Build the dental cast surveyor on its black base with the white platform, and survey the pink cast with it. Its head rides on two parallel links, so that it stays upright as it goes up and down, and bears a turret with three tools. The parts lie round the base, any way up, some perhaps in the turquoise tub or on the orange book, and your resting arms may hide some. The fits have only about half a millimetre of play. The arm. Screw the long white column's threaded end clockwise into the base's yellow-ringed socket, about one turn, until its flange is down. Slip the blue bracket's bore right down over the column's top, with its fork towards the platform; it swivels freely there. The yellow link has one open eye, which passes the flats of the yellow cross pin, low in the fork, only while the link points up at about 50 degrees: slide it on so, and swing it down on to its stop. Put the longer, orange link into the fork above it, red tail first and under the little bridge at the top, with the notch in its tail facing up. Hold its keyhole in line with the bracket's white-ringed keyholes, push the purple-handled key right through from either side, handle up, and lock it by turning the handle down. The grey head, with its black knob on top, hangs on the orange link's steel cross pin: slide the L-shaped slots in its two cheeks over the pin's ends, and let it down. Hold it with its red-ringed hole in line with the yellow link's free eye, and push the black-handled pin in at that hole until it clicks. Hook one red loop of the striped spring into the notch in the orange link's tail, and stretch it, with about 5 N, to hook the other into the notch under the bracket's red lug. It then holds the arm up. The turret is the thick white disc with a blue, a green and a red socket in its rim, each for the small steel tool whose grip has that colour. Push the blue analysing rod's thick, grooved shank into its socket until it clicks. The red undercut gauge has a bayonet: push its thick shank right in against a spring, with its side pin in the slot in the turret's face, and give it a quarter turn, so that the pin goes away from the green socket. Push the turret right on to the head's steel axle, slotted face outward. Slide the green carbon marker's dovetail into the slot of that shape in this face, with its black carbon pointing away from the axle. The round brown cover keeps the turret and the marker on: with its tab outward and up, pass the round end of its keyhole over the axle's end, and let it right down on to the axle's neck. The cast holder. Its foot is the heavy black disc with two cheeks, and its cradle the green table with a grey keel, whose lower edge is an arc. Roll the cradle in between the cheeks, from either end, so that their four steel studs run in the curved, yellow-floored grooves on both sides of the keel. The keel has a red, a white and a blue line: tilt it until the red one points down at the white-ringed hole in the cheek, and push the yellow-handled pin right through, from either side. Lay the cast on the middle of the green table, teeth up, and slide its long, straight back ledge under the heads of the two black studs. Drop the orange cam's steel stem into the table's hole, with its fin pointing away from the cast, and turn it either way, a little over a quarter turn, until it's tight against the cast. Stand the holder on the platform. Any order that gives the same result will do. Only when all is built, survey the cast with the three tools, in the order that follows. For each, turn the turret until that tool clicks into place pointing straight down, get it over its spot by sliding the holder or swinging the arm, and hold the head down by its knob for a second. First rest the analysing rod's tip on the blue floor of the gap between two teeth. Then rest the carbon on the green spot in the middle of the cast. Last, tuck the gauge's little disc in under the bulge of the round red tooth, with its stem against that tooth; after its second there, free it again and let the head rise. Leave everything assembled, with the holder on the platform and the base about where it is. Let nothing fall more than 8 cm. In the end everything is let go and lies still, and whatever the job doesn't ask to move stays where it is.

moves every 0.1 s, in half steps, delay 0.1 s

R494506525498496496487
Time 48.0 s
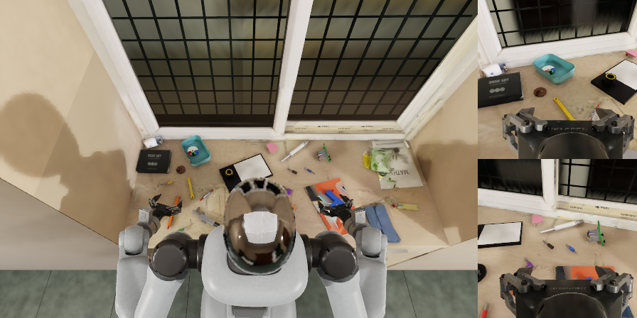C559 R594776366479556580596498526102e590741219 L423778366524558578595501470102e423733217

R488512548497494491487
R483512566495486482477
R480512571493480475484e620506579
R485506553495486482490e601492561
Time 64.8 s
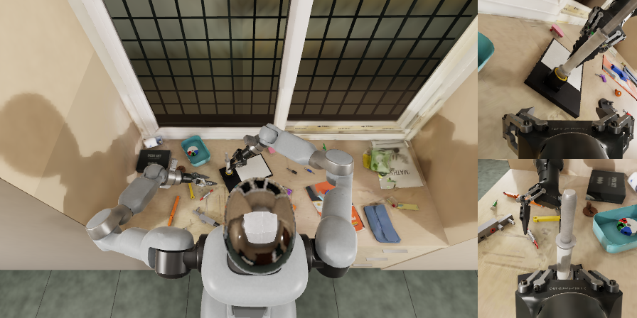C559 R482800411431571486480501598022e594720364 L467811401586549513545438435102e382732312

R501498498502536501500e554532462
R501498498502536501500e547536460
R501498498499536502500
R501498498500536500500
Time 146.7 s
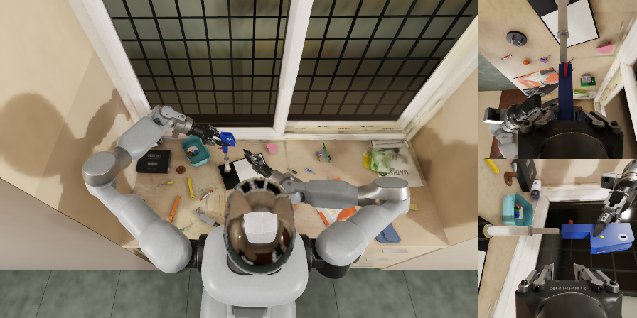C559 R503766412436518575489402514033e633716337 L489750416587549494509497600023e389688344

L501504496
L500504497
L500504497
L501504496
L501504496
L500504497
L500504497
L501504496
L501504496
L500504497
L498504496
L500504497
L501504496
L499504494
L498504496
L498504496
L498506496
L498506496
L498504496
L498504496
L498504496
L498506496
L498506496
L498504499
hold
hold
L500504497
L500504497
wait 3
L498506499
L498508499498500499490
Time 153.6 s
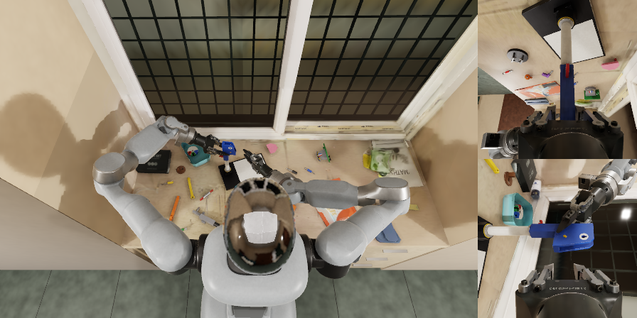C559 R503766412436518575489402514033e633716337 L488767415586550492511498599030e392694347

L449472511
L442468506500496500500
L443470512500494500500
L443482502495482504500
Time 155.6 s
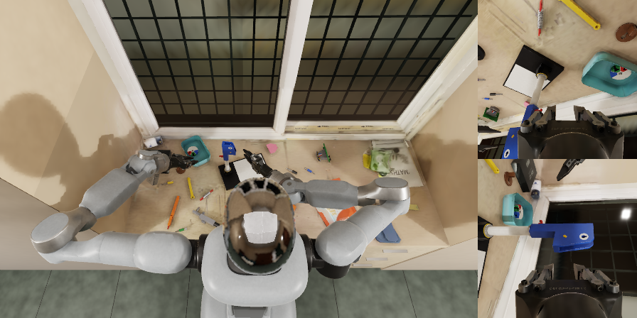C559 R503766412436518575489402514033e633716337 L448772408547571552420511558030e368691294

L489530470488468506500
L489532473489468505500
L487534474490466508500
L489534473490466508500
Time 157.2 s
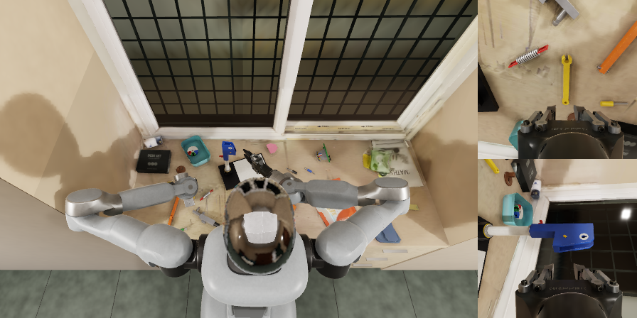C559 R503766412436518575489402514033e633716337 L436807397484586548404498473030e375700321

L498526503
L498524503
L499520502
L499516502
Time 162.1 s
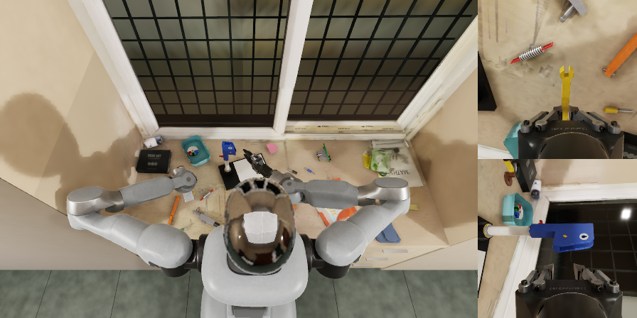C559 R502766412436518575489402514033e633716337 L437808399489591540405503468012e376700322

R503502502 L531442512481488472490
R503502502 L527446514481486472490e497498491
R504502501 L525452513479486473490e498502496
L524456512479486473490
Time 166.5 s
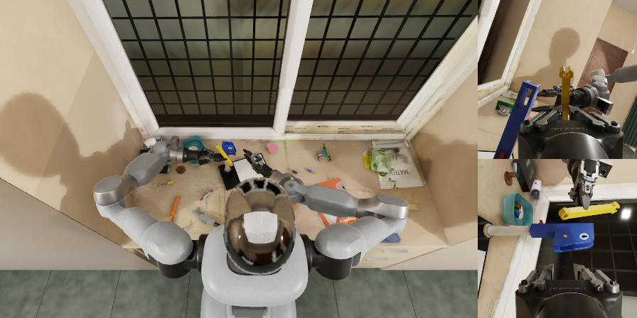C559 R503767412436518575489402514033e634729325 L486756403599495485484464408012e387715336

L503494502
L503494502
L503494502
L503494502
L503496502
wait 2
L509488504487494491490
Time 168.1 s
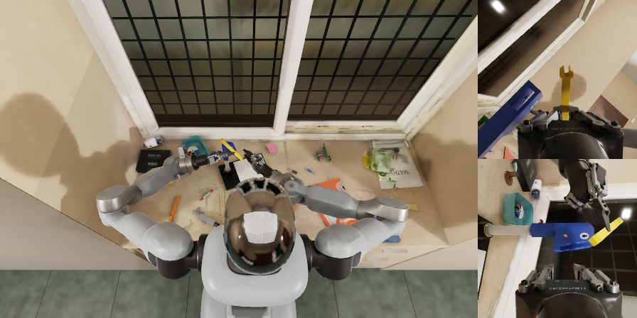C559 R503767412436518575489402514033e634731324 L496747406594467508483434426012e387723331

L526480498469492478490
R519494487496504502500 L524482500469494478490
R541490470491508506500e527496451 L526480501469494478490
R556494466480514511500e532494437 L527482499469494478490e503528478
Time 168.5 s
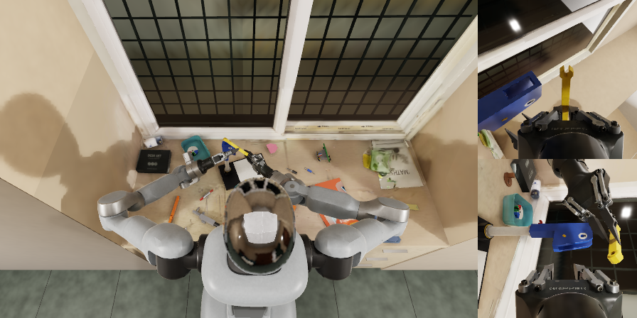C559 R505766410437518576490402516033e635731322 L501743407587456523476422442012e387727328

R558502465472518515500 L527482499469494478490e503530478
R548498473471518517500 L526482501469494478490
R540498477471518517500 L526480501470494477490
R534496482471518517500 L526480501470492477490
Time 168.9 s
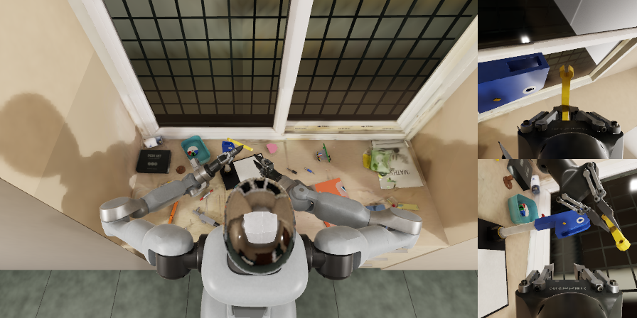C559 R514765404444527578504407535033e640729312 L506740408578450539466415459012e388732324

R529498483471518517500e503508471 L526482501470494477490
R524496487472518515500e499516477 L524482500471494475490
R519496487470520515500 L522484503470494477490
R512490489471518517500 L522486503470494477490
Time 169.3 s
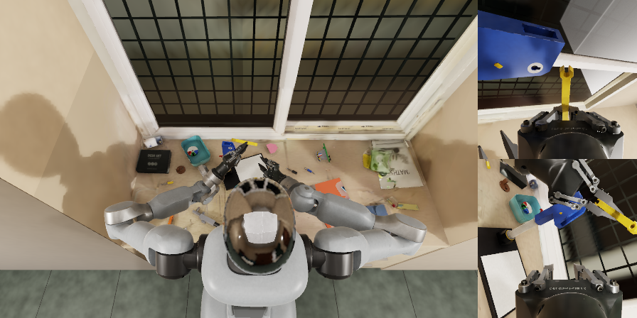C559 R520765401451539578520418553033e641729307 L510737410566448554453415476012e390737323

R510488490473514521500 L521484505471494475490e523548474
R511492498485514507500 L516492499484498484490e518542474
R510490500483516503500e514330627 L509492501484496484490
R512490496475518504500e504348610 L509494511476494478490
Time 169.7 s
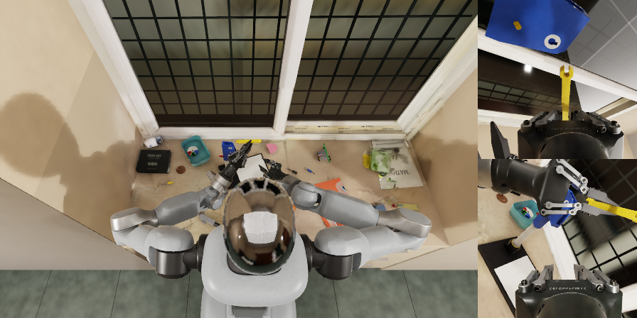C559 R520763399452546575535432564033e643722312 L514735411557450565442419489012e394744319

R518486498470522508500e496380575 L518492505472494473490e537556468
R513478499470522511500e494420547 L514496508472494473490e544564455
R498474499474518513500 L499508512472494473490
R494474498474518516500 L490518515476494476490
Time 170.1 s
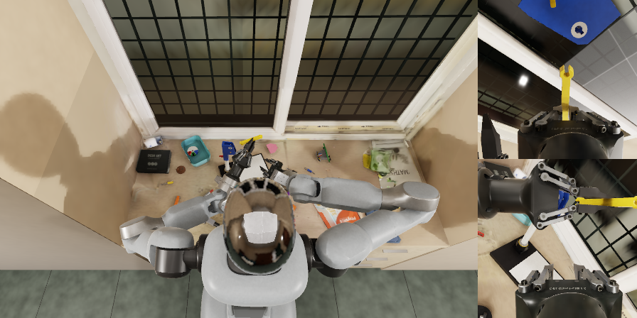C559 R522762398458558570548448571033e643703326 L517734413547454576430428500012e400753314

R490472500474518516500 L475536512485496487490e521534449
R489470502474518516500e488464528 L464546506495498497490e510528436
R486464502474518516500e485460531 L470538508
R485460504474520513500 L489516505
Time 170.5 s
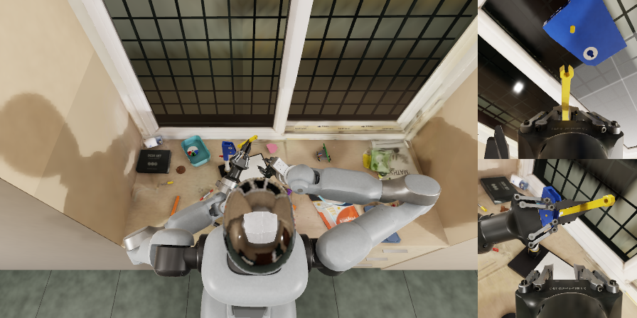C559 R519757396459567561562472573033e641697331 L513740414540458582423437506012e404759305

R480454501476518513500 Le518520471
R479452502482514512500 Le525526461
R484460501486512510500e487448518 L494502501
R491476506494506505500e491444509 L496500502
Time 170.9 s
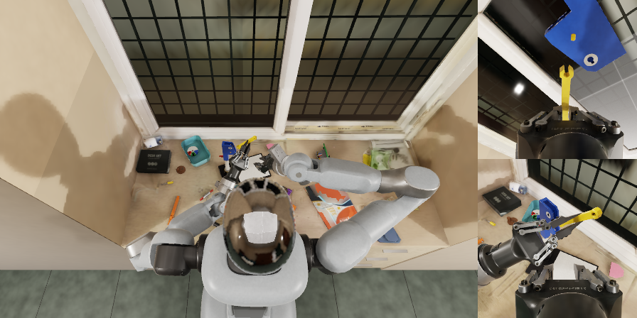C559 R515748395459575552574494567033e637691336 L512742415540459582423437506012e407762299

R499482504497502500500 Le519516472
R500484497497504500500 Le527522465
R497480498 L497504500
R495484497499502502500e494456501
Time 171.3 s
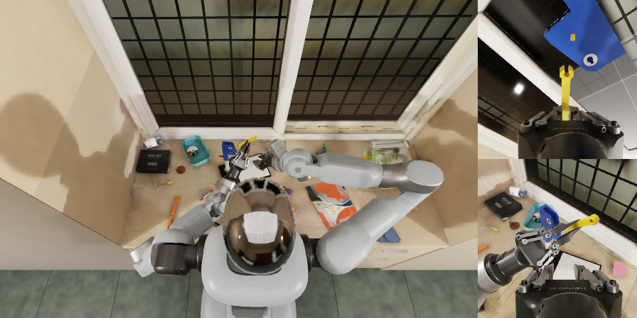C559 R514745395459576551576498565033e636683337 L512741415540459582423437506012e410765295

R497486498e494450498 Le518512478
R501486498498502499500 Le523516470
R500488497 L497502500
R498488499497502500500
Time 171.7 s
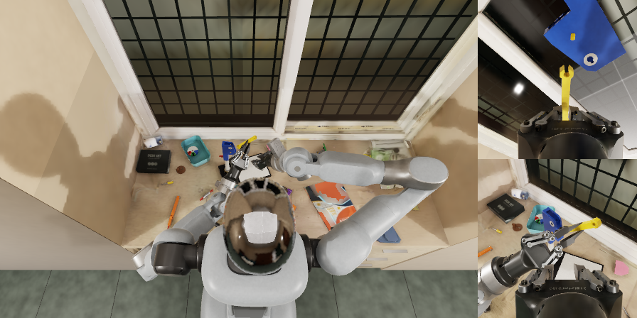C559 R512742393458576550576500565033e635677337 L512741415540459582423437506012e413767292

R500492500e495466497
R502496504e496468495 Le515510481
R504498505 Le515510481
hold
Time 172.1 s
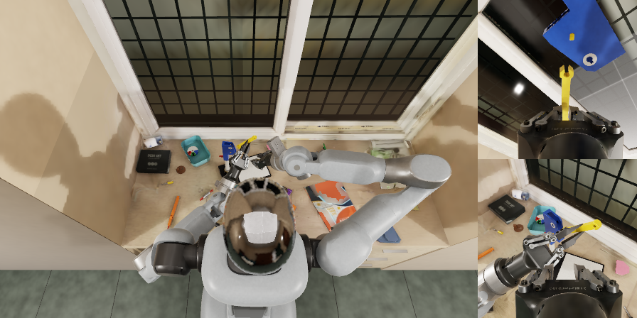C559 R512741393458576549577501564033e634673337 L512741415540459582423436506012e414768290

hold
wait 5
L496504499
L490506500
L492508501
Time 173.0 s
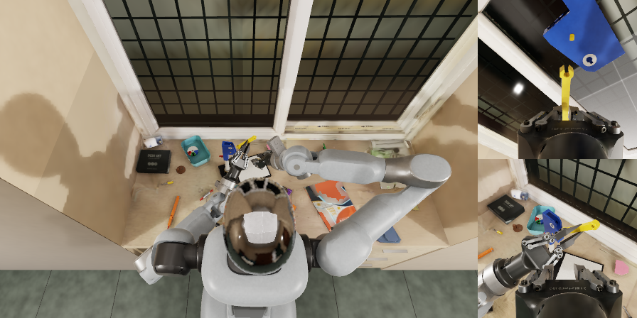C559 R512740393458576549577501564033e634672337 L511741415540458582423437506012e415768289

L489508502500502500490e512506479
L490510500e516508474
L489510502
L496506502
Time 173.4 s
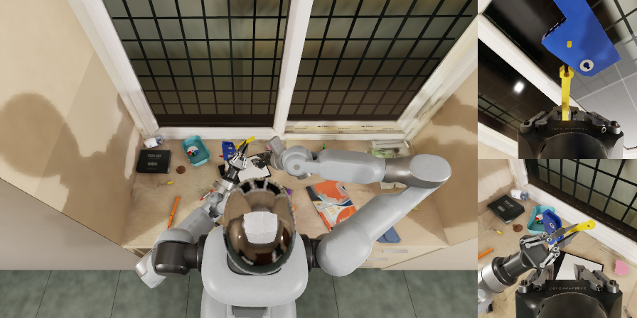C559 R512740393458576549577501564033e634672337 L510742415541458581423437506012e416769286

hold
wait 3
L499502502499502502490
L499504502
L494504501e513506485
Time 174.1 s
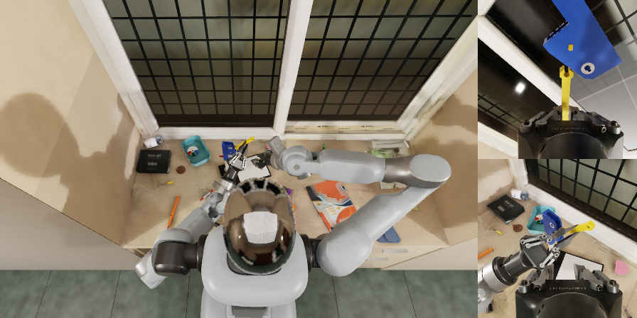C559 R512740393458576549577500564033e634672337 L509743415541459581423437507012e416769285

L494504501e519508479
L492508501
L494506501
L496506499
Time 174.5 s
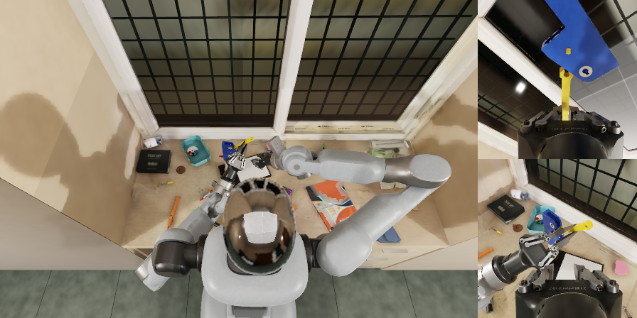C559 R512740393458576549577500564033e634672337 L508744415542459581423436507012e418770283

L494506501e513506485
L492506501e517506483
L492510501
L492512501
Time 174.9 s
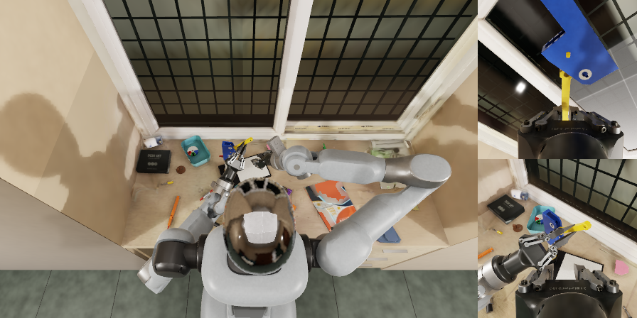C559 R512740393458576549577500564033e634672337 L508745415542459581423436507012e420771281

L494510501
L492508501
L490510500e512504486
L490510500e514504483
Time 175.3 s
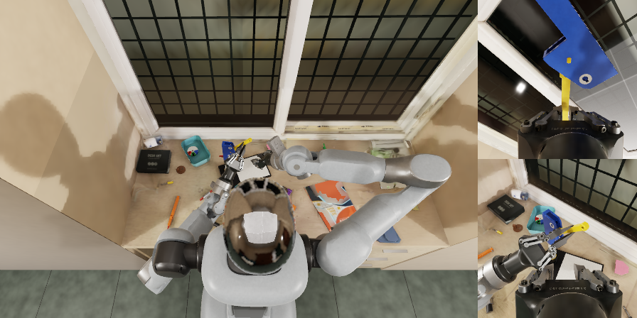C559 R512740393458576549577500564033e634672337 L507746415542459581423437507012e420771281

L494506501
hold
hold
hold
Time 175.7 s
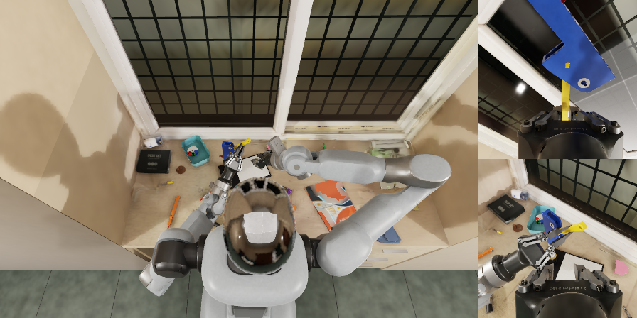C559 R512740393458576549577500564033e634672337 L505748416542459581423436507012e422771279

L500502500
L497504500
L496506499
L494508501
L494508501e511504488
L492508501e512504486
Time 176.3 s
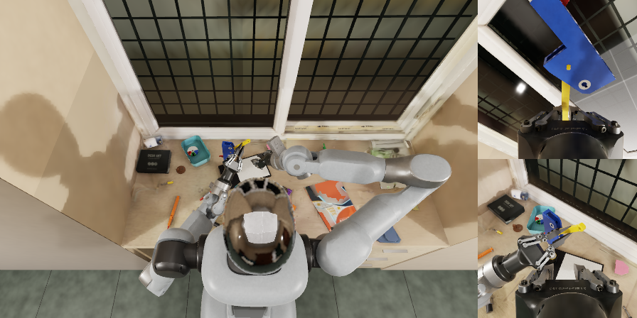C559 R512740393458576549577500564033e634672337 L505748416542459581423436507012e422771279

L494508501
L494508501
L496506499497500500490
L494508501
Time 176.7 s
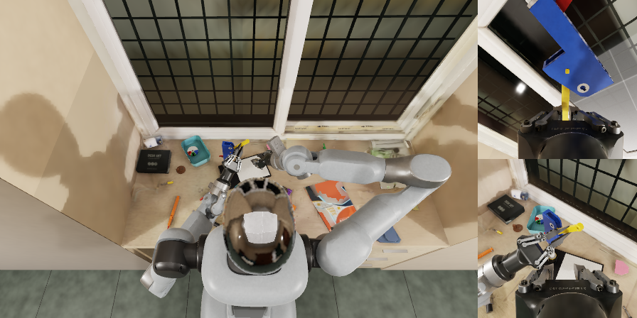C559 R512740393458576549577500564033e634672337 L504749416542459581423437507012e423772277

L494508501
L494510501e511502491
L494512501e512504489
L494510501
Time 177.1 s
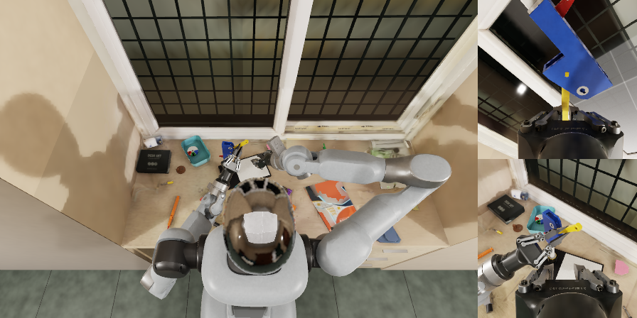C559 R512740393458576549577500564033e634672337 L503750416542460581423436508012e424772276

L494510501
L494512501
L494510501
L496508502
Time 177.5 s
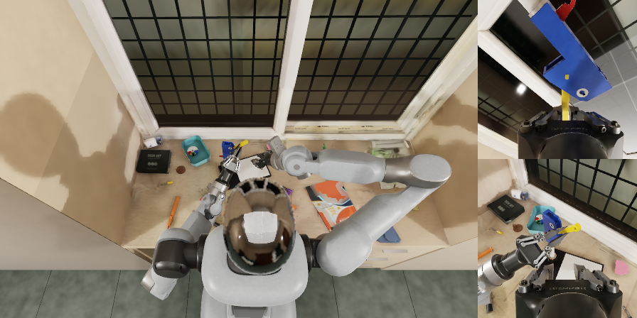C559 R512740393458576549577500564033e634672337 L503751416542459581423437508012e424772276

L497506500
L497506500
L497506500
L497508500
L497506500
L497506500
L497506500
L497506500
L497506500
L497506500
L497506500
L506510499500500514490
L511514498502502526490
L512518496503500531490
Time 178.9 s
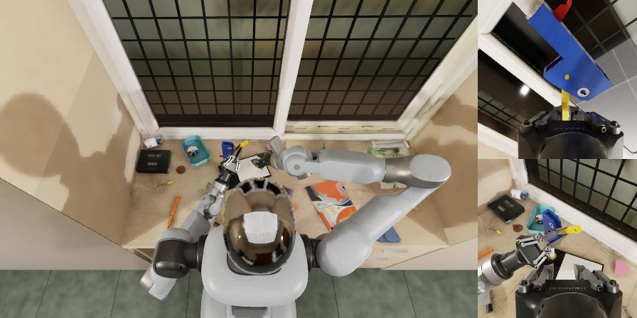C559 R512740393458576549577500564033e634672337 L503752415545462581427432508012e423771276

L513520499503500534490
L513522499504500537490
L513522499504500537490
L510522500505500535490
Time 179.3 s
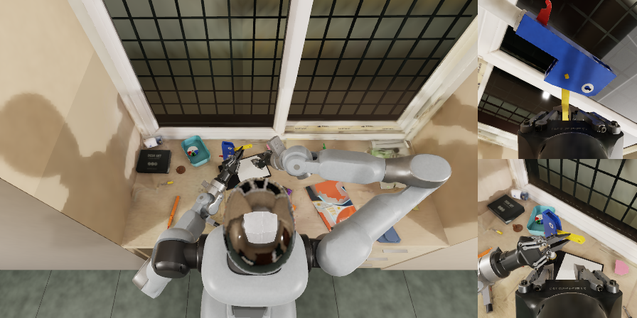C559 R512740393458576549577500564033e634672337 L505756415553471580446416505012e417769277

L510524500505500535490e484492506
L509524501504500537490e485492504
L506524502504500537490
L504524501504500537490
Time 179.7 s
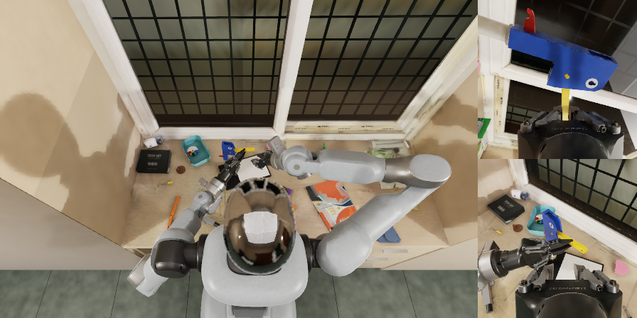C559 R512740393458576549577500564033e634672337 L507760415558481579467406502012e413767278

L504524501505500535490
L502522501504500532490
L502520501502500528490
L502518501503500524490
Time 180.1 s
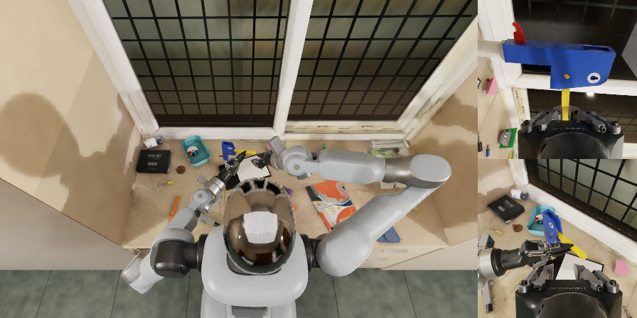C559 R512740393458576549577500564033e634672337 L507765414562495578493400498012e408764281

L499516502502500521490
L499516502502500521490
L499516502503500524490
L499512502503500517490
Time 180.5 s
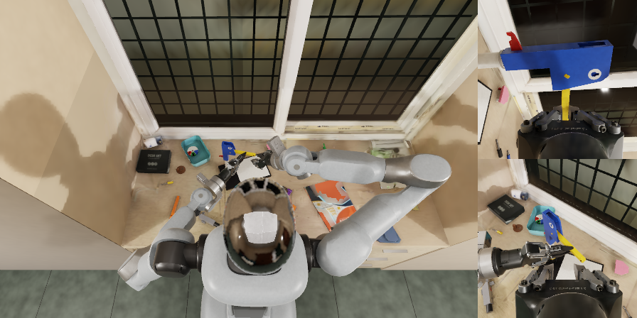C559 R512740393458576549577500564033e634672337 L507768414562502578509400496012e405762283

L499506502500500507490e506504499
L500504503e508506496
hold
hold
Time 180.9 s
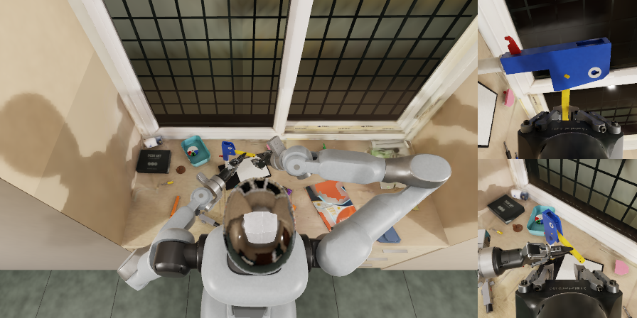C559 R512740393458576549577500564033e634672337 L507768415562505578514401495012e405762283

hold
hold
hold
L500502500500500500514
L500502500500500500509
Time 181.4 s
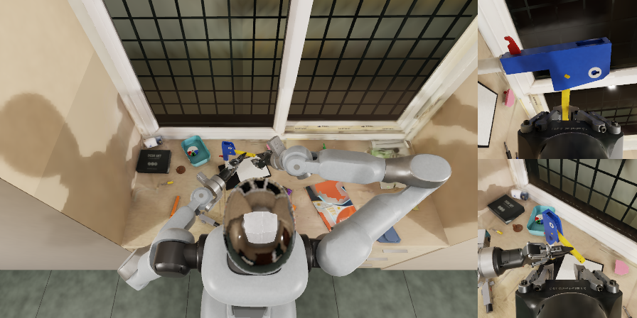C559 R512740393458576549577500564033e634672337 L507769415562505578514401496012e405762283

L500500500500500500506
L504490498
L504490498
L504490498
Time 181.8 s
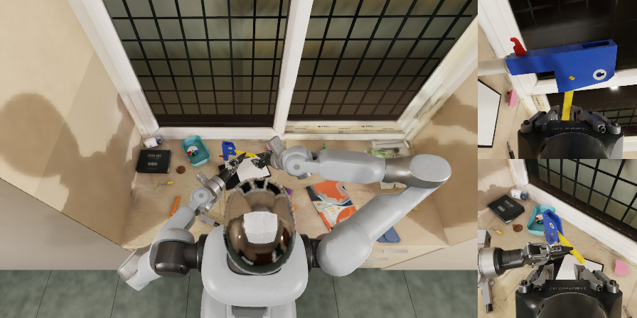C559 R512740393458576549577500564033e634672337 L506770415562507578515401497020e405762283

L504490498
L504490498
L504492498
L503494500
L501494498
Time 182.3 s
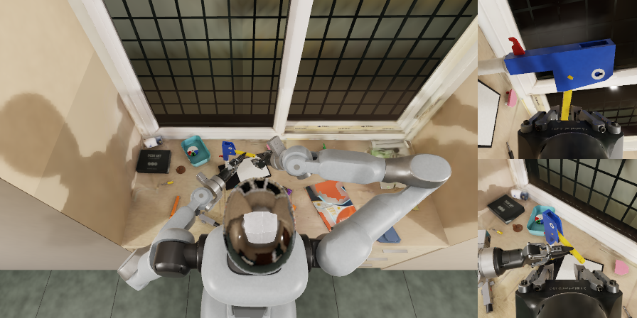C559 R512740393458576549577500564033e634672337 L507770415562506578515401496020e405762283

L500496500
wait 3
L483496479
L467494457
L461492451492504511500
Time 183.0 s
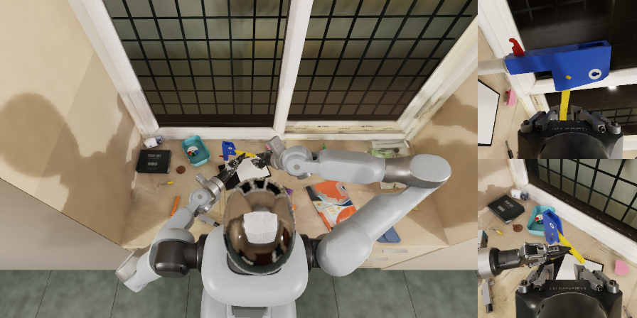C559 R512740393458576549577500564033e634672337 L504769412562506578514401496020e402760281

L465486456484506523500
L474478467488508531500
L487484474490512532500
L487490484495514535500
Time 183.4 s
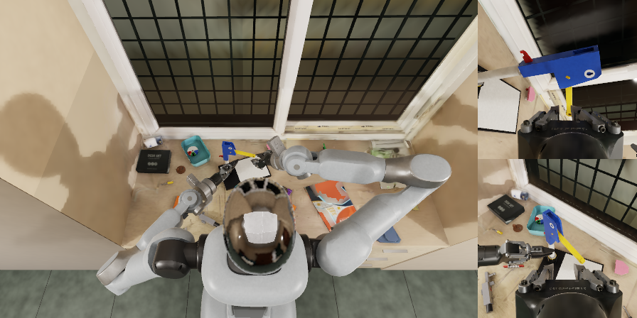C559 R512740393458576549577500564033e634672337 L497769404562525574531405505020e391750279

L485490487501514537500e472470529
L485494487506514536500e477472523
L486496488508516535500
L486500488510518534500
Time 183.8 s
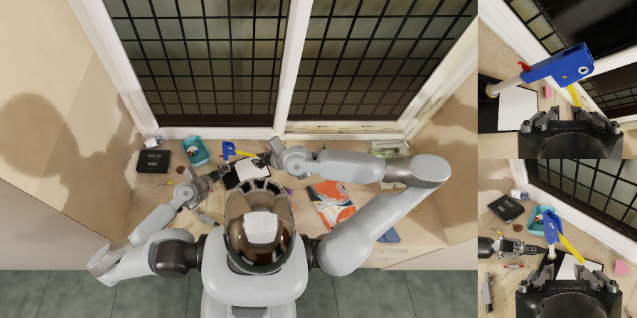C559 R512740393458576549577500564033e634672337 L493768402560540569555417501020e385743285

L486500488513520534500
L488504486512520532500
L485504490512520532500
L486506488514520532500
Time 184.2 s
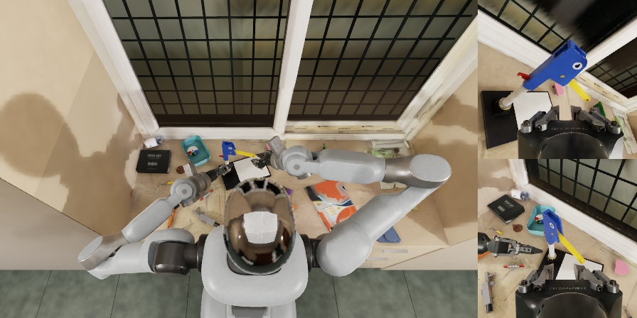C559 R512740393458576549577500564033e634672337 L490768400559548565571430487020e381736289

L485506490514520532500
L488506486513522531500
L485504490514522529500
L486506488514522529500
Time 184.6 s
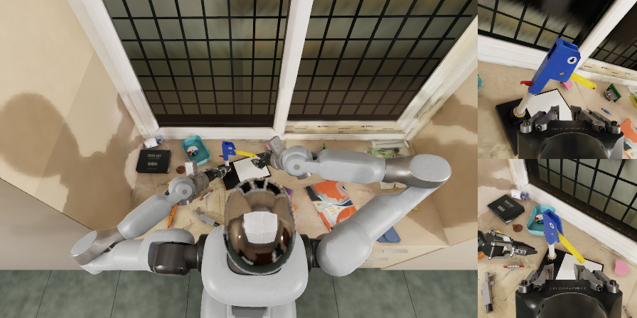C559 R512740393458576549577500564033e634672337 L486769398556556561582453468020e377728293

L486506488514522529500
L486506488515524528500e480446518
L486508488515524528500e479442517
L484510489514522529500
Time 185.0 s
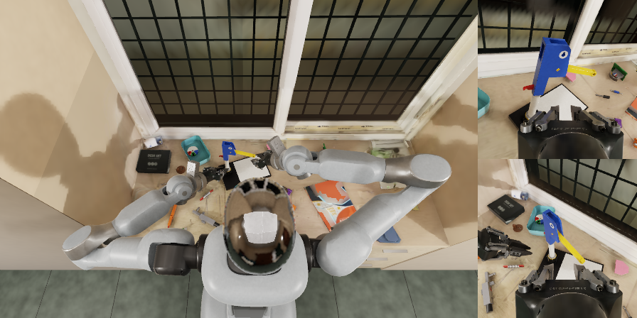C559 R512740393458576549577500564033e634672337 L483770397554560559583472452020e374721294

L485510487514524529500
L486508488515524528500
L484510489515524528500
L485510487513526526500e490458508
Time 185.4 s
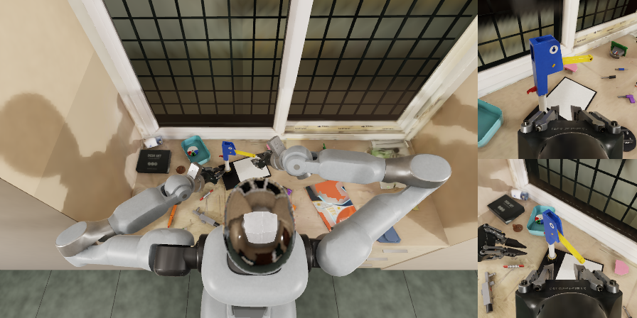C559 R512740393458576549577500564033e634672337 L479771395551564557576498435020e371714296

L484510489512524528500e491458509
L481510489512524528500
L485510487513526526500
L481510489513526526500
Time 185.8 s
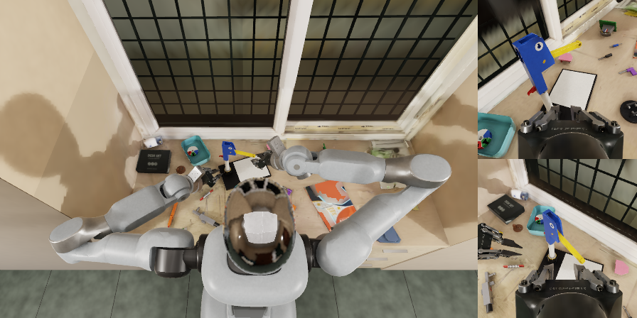C559 R512740393458576549577500564033e634672337 L477772394548568555563516424020e370707297

L482512487513524526500
L482512487513524526500
L484512484511526527500
L482510487511526527500
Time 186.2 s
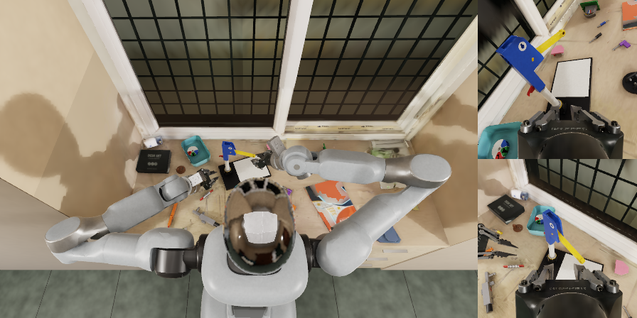C559 R512740393458576549577500564033e634672337 L474774392545571554543535417020e369704296

L481510489512526525500
L482512487512526525500
L482512487512526525500
L485512487510528524500
